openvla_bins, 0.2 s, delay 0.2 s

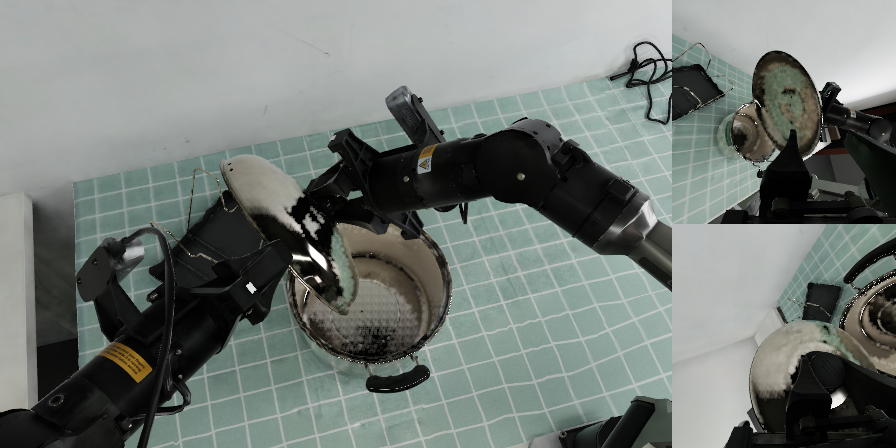R -7 -28 599, -74 12 66, 57 63 52, 35. L -70 39 484, 53 -49 69, 60 -36 -72, 60. Camera 823, 0 -47 -88

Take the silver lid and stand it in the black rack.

128 128 128 128 129 128 0 134 123 131 129 129 127 153
